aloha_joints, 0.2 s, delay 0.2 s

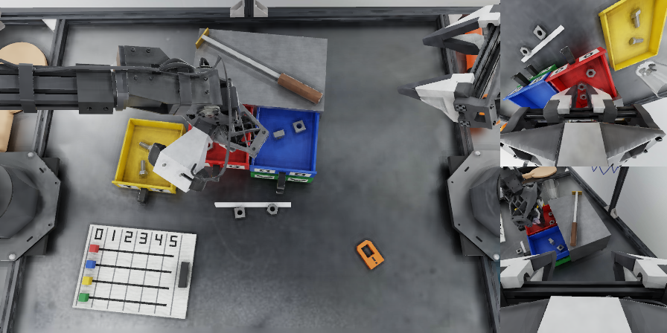R joints -29 -49 47 -3 40 2, 141 -220 265, 40 68 -62, 87 -50 1, 76. L joints 11 16 7 8 63 130, 114 47 84, 14 -4 -99, 52 85 4, 18. Camera -127 -1 688, 29 1 -96, 0 -100 -1
[0.199, 0.282, 0.118, 0.147, 1.101, 2.263, 0.22, -0.511, -0.857, 0.827, -0.047, 0.692, 0.035, 0.94]

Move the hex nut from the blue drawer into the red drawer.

[0.200, 0.285, 0.118, 0.148, 1.101, 2.259, 0.39, -0.511, -0.857, 0.827, -0.047, 0.692, 0.035, 0.94]
